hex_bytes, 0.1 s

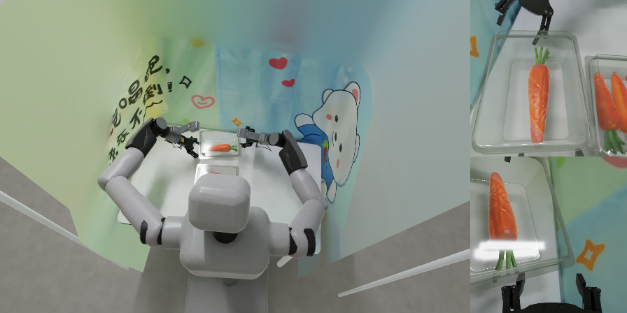R 55 1207 786, -59 65 48, 23 -44 87, 70. L -178 1226 720, 62 78 2, 4 -1 -100, 70. Camera 1319, 1 87 48, 100 -1 0

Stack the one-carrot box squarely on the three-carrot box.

85C7B77798097F981900084088B79F7E27F481A000
